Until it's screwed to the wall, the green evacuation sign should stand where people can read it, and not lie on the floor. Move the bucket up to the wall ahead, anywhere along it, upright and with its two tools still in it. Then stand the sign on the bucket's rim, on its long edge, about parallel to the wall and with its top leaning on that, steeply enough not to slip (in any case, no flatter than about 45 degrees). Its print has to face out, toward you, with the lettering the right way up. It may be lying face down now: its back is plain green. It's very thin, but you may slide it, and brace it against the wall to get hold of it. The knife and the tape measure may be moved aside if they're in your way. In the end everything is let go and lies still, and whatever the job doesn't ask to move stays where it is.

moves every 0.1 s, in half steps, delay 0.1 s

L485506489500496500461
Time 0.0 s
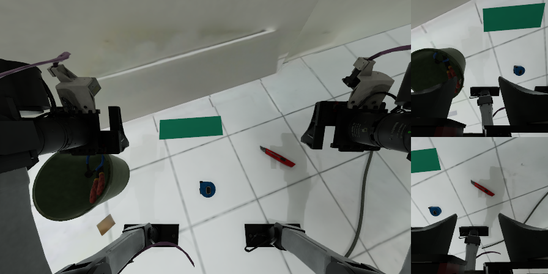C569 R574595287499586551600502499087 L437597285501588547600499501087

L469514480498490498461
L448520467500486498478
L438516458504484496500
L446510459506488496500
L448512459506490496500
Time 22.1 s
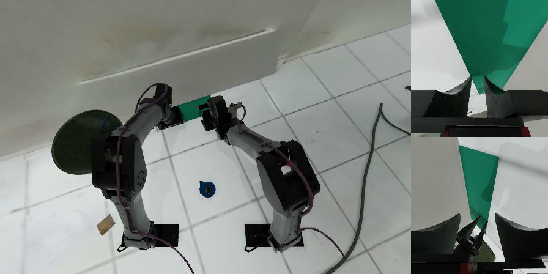C569 R494663344472566570523576439072 L471672339508596526474477594027

R500514506 L442432562527488516500
R502514500 L442424562527488516500
R502512498 L442420562527488516500
R504512496 L442414562527488516500
R504512496 L446420557525488514500
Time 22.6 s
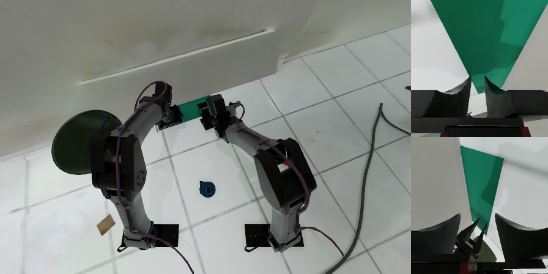C569 R494663346472566570523575439072 L467669343503595530473472592027

R504512496 L462430538520492507500
R504510496 L474430528516494505500
R502506498 L474430528516494505500
L476428531518494503500
L476428529518494503500
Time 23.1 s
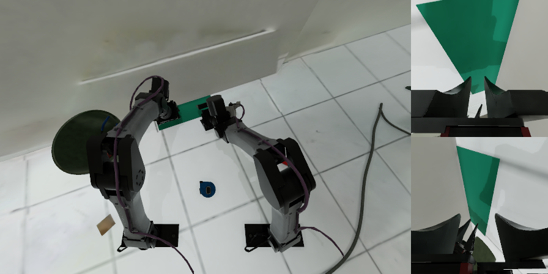C569 R494664345473567569524574438072 L466667343502595531473471592027

L476430527516496503500
L476430529518494503500
L476432531518494503500
L476436529518494503500
L476436529518496503500
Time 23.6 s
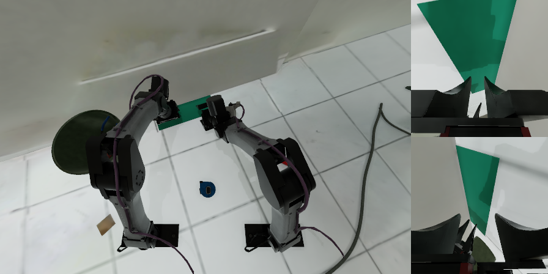C569 R494664345472567569524574437072 L466666343502595530473471592027

L476438527518496503500
L481444523516496503500
L487464515510498503500
L496488508
L498506500
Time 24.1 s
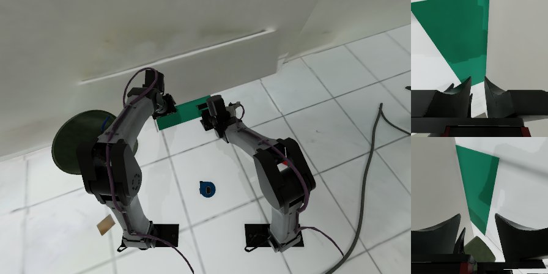C569 R494664345472567569524574437072 L463657347500592538471463588027

L500510498
L500510498
L500510498
L500510498
L500508498
L500508498
L500508498
L500508498
L500508498
L500508498
L500508498
L502508498
L500508498
L500508498
L502508498
L516518473494500498500
L529526450488500495500
L534524444486498495500
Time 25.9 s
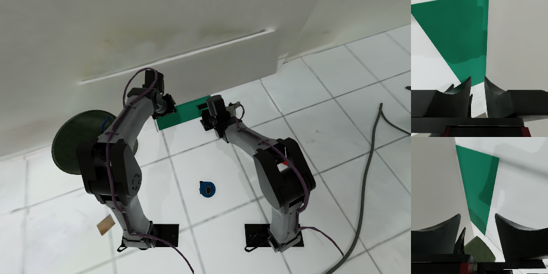C569 R494665345472567569524574437072 L463662344499594534472467590027

L544508443490498493500
L554498437493498492500
L552490443495498492500
L545492459495498490500
L538498470495498490500
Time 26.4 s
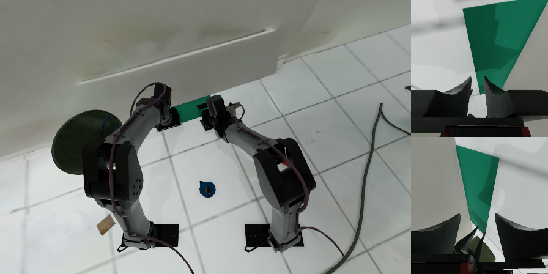C569 R494665345472567569524574437072 L468669333500597524471477593027

L532496476497498490500
L527500486499500492500
L522506493499500492500
L520504497500500494500
L518512497
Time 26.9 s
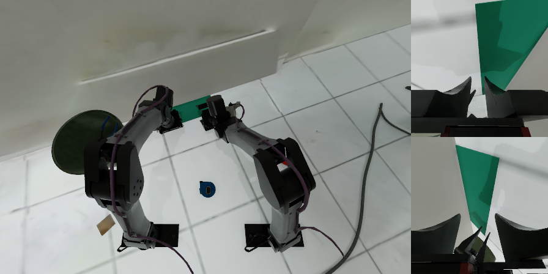C569 R494665345472567569524574437072 L469670332502597523470478593027

L516520497
L514526497496500496500
L514522493494500496500
L514520493496500496500
L514516497
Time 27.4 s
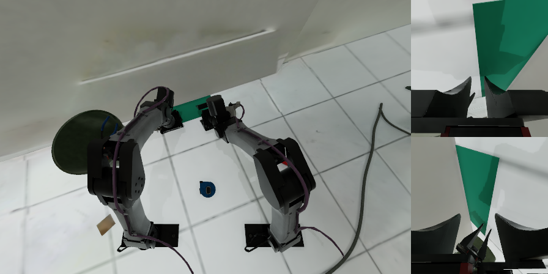C569 R494665345472567569524574437072 L470673333502597524470478593027

L512518499
L512522495496500496500
L512520493496500496500
L515520491494500496500
L515520489494500496500
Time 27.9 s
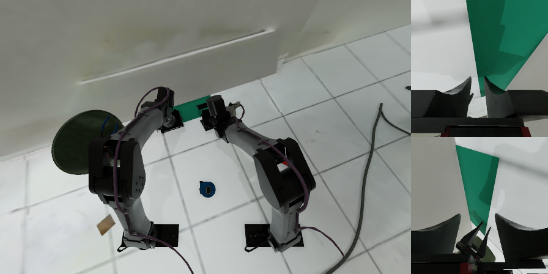C569 R494665345472567569524574437072 L470673335502597525470477592027

L513520489494500496500
L513520489494500496500
L513520489494500496500
L511520489494500498500
L507520488494500498500
L505520488494500500500
L503520486494500500500
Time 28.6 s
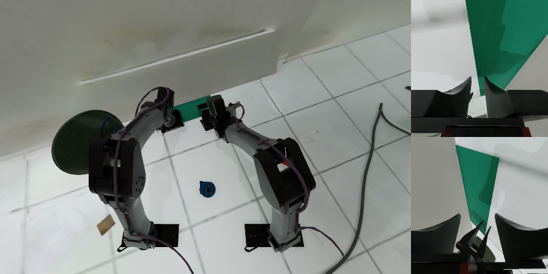C569 R494665345472567569524574437072 L471673335504597525470477592026

R502500500 L500518500494500500500
R504500500 L495516512494500500500
R504500502 L493514520
R504500500 L489514519498500504500
R504500500 L483512519502500506500
R506500500 L477512521502498506500
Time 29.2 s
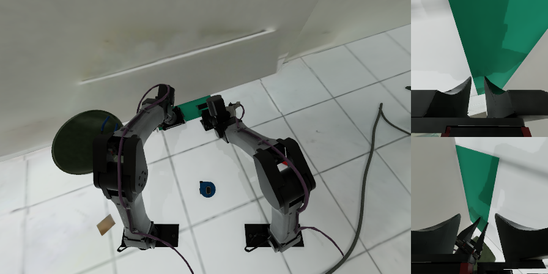C569 R494665345472567569524574437072 L472673339507596526469477592026

R508502502 L473514522501498508500
R508502502 L470512530505498510500
R510500503 L465506542511496513500
R510502503 L459500554517494515500
R510502503 L458482558521492515500
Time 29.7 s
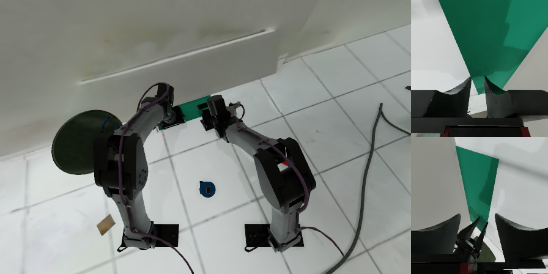C569 R494665345472567569523574437072 L472673339509596525473478594027

R512502503 L456464559523490515500
R512502503 L454450561525488516500
R510502501 L454438563527488518500
R508502500 L454436563527488518500
R506502498 L454426563527488518500
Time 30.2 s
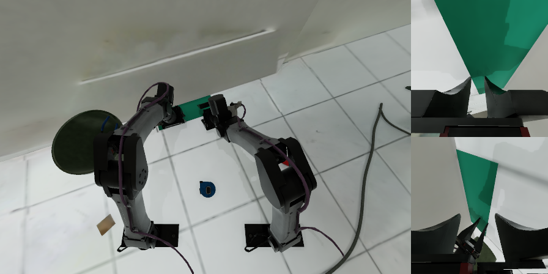C569 R495664346472567569523574437072 L472673339509596525474478594027

R506502498 L454420563527488516500
R506502498 L454416563527488516500
R506502498 L454418563529486516500
R504502498 L454416563529486516500
L454412563529486516500
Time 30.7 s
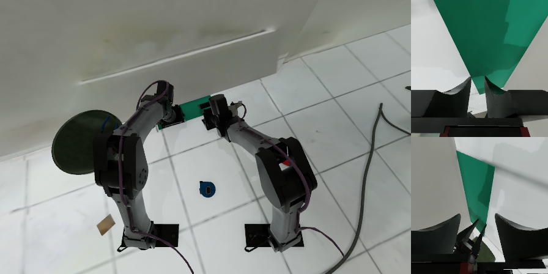C569 R496665346472567569524574437072 L472671339508597524474479594027

L454410563529486516500
L454410563531486516500
L454412563531486516500
L454412563531486516500
L454412563531486516500
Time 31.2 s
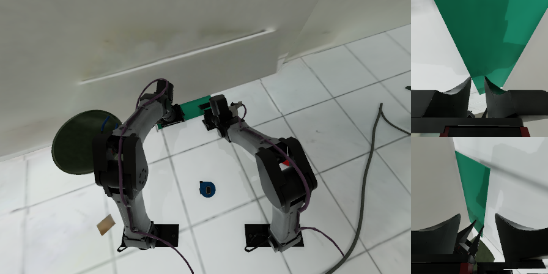C569 R496665345472567568524574437072 L472670339508597523474480594027

L454414563531486516500
L454416563531486516500
L454416561531486516500
L454418561531486516500
L454418561531486516500
L454418561531486516500
R495500514 L454418561531486516500
R490502529 L454418561531486516500
R483498543 L454418561531486516500
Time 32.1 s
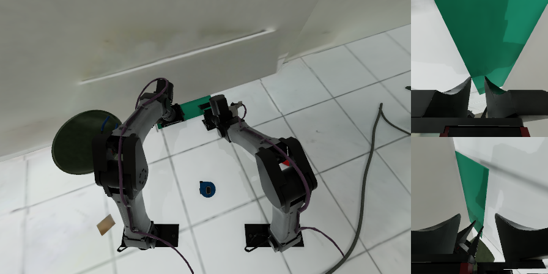C569 R496665346472567569524574437072 L472670339508597523474480595027

R479498551 L454418561531486516500
R481494541 L454418561531486516500
R486490533 L454418561531486516500
R488488525 L456416533535486516500
R491486523 L456414503537486516500
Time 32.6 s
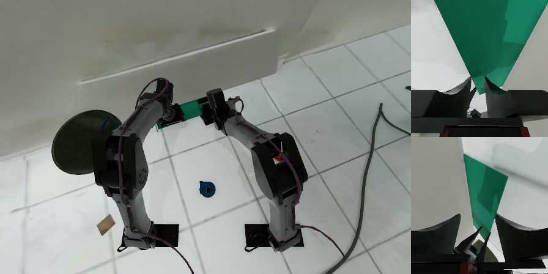C569 R493665352473568568524573436072 L472669339508596526474476594027

R491484523 L456414503535486516500
R491482523 L459416481527486516500
R491484521 L472434468521490511500
R493484520 L479448455515492509500
R493484520 L486448475516494507500
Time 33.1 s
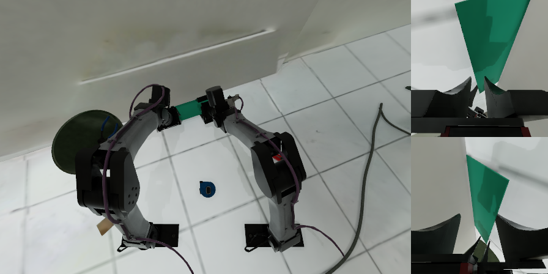C569 R493664353473569567525573436072 L468665333501594535472466590027

R493484520506500502500 L489446481516496505500
R493484520506500502500 L491446483518496505500
R493484520506500502500 L493448482516496505500
R493482520506500502500 L495448486516496503500
R493482520506500502500 L497448490516498503500
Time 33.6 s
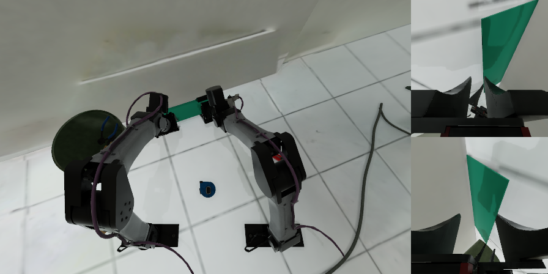C569 R493663354472568568524573437072 L466663328499593537471464589027

R493486516 L499450488516498503500
R495492512 L501450490516498503500
R495492512 L501452490516498503500
R496496508 L500452494514498503500
R498500504 L500454500514498503500
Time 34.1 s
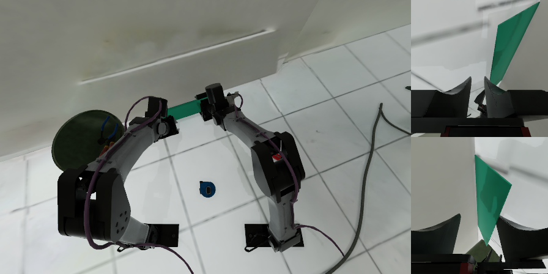C569 R492661356472566569524575438072 L466663325499592539471463588027

L500454504514498503500
L500456504514498503500
L500454504514498503500
L502454506514500503500
L500460506512500503500
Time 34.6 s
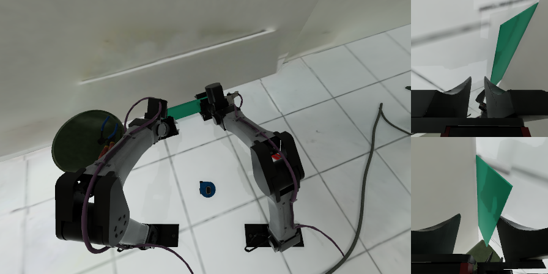C569 R492661356472566569524575438072 L466660325498591542471460587027

L500478504506500502500
L500492502
hold
hold
hold
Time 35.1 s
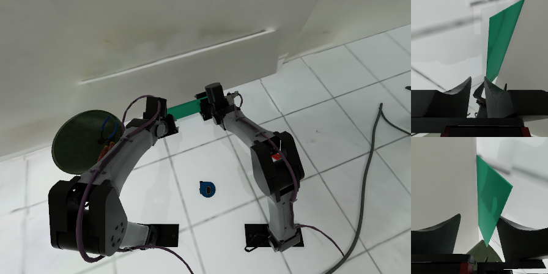C569 R492661356472566569524575438072 L466657325497590544472457586027

hold
R500500498500500500460 L502500498506500502500
R500500500500500500460 L504504494510500505500
R500500500500500500460 L509510483518500507500
R500498500500500500467 L510518475519500511500
R500498500500500500475 L510522469521500513500
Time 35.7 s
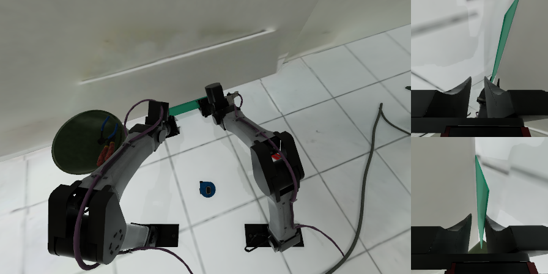C569 R492661356472567569524574438004 L468658324495584553474447581027

L508524468523498513500
L504524466523496511500
L500524468519496511500
L498522474515494509500
L495516482510494507500
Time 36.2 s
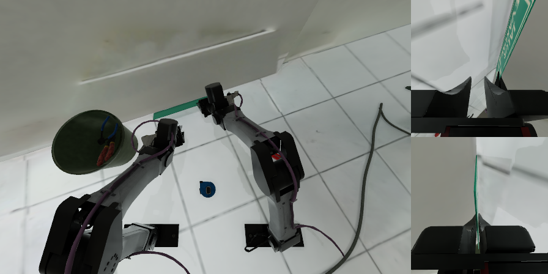C569 R492661356472567569524575438002 L472661320491573568478432570027

L495514484508496504500
L497512486512496505500
L501514484512496505500
L501518480510496505500
L497516484508496504500
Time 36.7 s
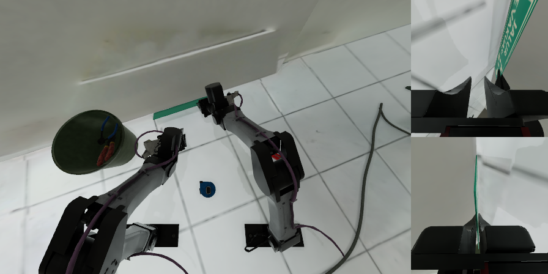C569 R492661356472567569524575438002 L473662317489566574479425563027

L493512488504496504500
L493510492
L494508494
L494508494
L494508494
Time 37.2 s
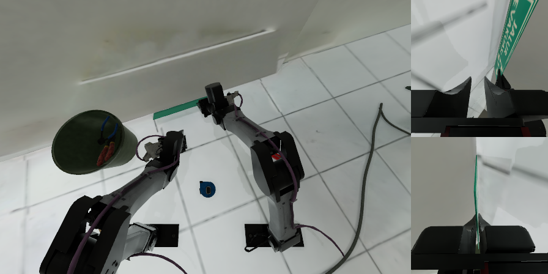C569 R492661356472567569524575438002 L473663317487564575479424562027

L496508494
hold
hold
hold
hold
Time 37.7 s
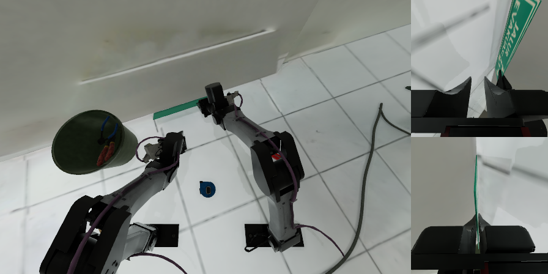C569 R492661356472567569524575438002 L472664316486565575479424562027

R505486488 L492480500503500508538
R509472477 L486462499509500515538
R513452457 L482432495514496525521
R515432445504500502498 L483418487516492535500
R490408441517502515498 L483408481518486539500
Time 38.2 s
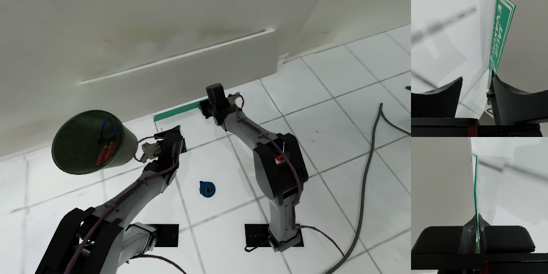C569 R495659350472569567525573436002 L471654314478557579486418556064

R461388443530504528498 L483396483522480539500
R441378444536504536498 L481386485524476540500
R428384435532504540498 L481374487528474538500
R430388430529506542498 L481370485530472536500
R438390428527508542498 L479372481528472536500
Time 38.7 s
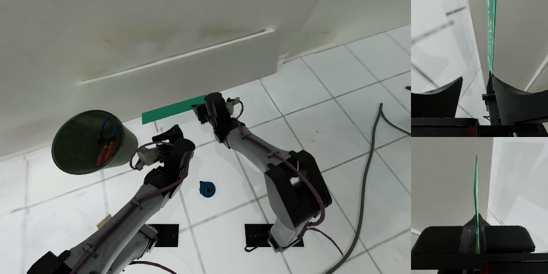C569 R485642340462548579511587453002 L471637308461542582499411545064

R446396433526508540498 L470398500524474530500
R458404441522508535498 L463424520519480521500
R476428460514508527498 L469454522511486517500
R493450478507508518498 L470476530503492512500
R503460488505508514498 L468490538499494510500
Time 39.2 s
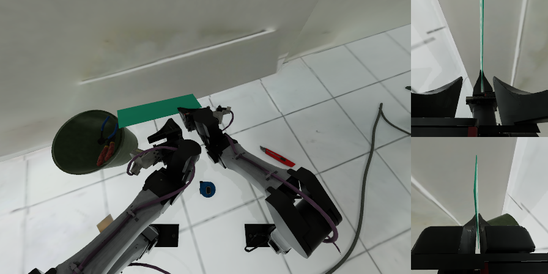C569 R476632332457532584496593463002 L467624309449526582505406533064

R503462488505506512498 L467504540495496510500
R501462488505502510498 L480512533491502509500
R499460486505502510498 L488514529490504507500
R497460486507500510498 L492514528490506505500
R497464488505500510498 L492514528492504505500
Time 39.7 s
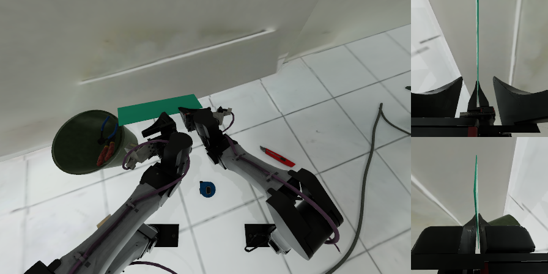C569 R476628331458529586493593464002 L461625315445524580506406533064

R498480494504500506498 L494508528494504504500
R500498498 L492508528494504504500
R500506500 L492508528494504504500
R500504500 L494506528494504504500
L499504522494506504500
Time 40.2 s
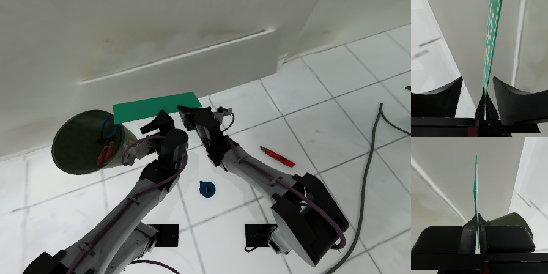C569 R476626330458528586490593465002 L460626317445525580507406534064

L501500518496506502500
L501498516
L501498516
L499498514
L501498512
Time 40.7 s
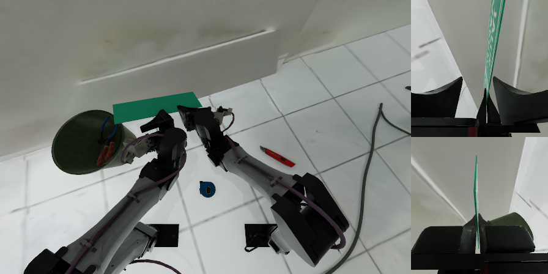C569 R476626330458528586490593465002 L459627318446525580508407535064

L503496510
L502496506
L500498504
hold
hold
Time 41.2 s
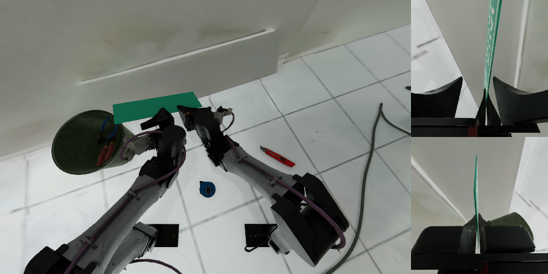C569 R476626330458528586490593465002 L460627319447526581509407535064

hold
L502488504502498500460
L502480506502498500460
L501474508500498500460
L500480504498498502475
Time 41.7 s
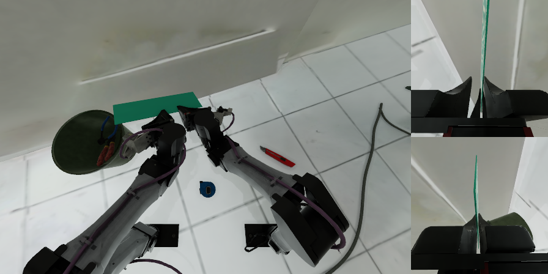C569 R476627330458528586491593466002 L460623321447525581508406534009

L500486502500498502485
L498496498
L498498498
L498498498
L498498498
L498498498
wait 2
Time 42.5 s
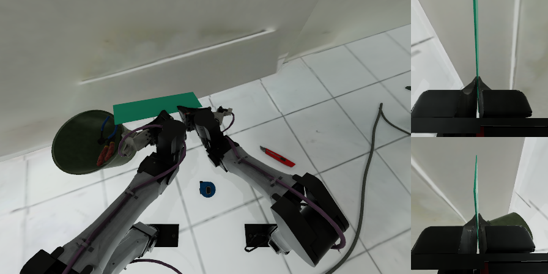C569 R476627330458528586491593465002 L461622321447525581509407535002

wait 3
L496498498
L496498498
L496498498
L496498498
L496498498
L496498498
hold
R509494481500500500540
